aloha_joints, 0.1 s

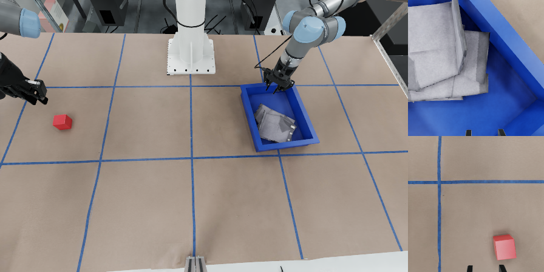R joints 67 -89 122 -101 129 33, 450 -528 242, 0 0 -100, -1 -100 0, 34. L joints -33 -88 -123 -102 -113 -32, 317 370 112, -1 -2 -100, -58 -82 2, 33. Camera 855 -11 803, -41 7 -91, 6 100 5
[-0.571, -1.535, -2.149, -1.773, -1.968, -0.558, 0.38, 1.163, -1.546, 2.121, -1.755, 2.259, 0.571, 0.38]

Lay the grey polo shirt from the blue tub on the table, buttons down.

[-0.701, -1.569, -1.912, -2.176, -2.217, -0.583, 0.38, 1.163, -1.546, 2.121, -1.755, 2.259, 0.571, 0.39]
